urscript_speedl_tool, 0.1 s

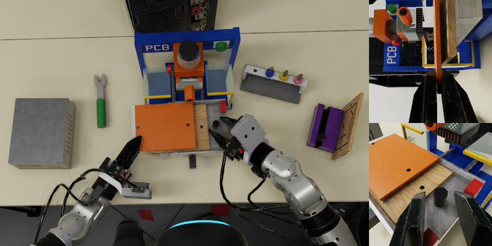R 71 848 240, -69 37 62, 67 0 74, 31. L -96 856 211, 54 -1 84, 0 100 0, 4. Camera 938, 0 96 28, 100 0 0

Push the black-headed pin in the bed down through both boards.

speedl(in_tool([-0.006, 0.003, -0.008, -0.02, -0.03, 0.00]), a=5) # right
rq_move(168) # right
speedl(in_tool([0.000, 0.000, 0.000, 0.00, 0.00, 0.00]), a=5) # left
rq_move(255) # left
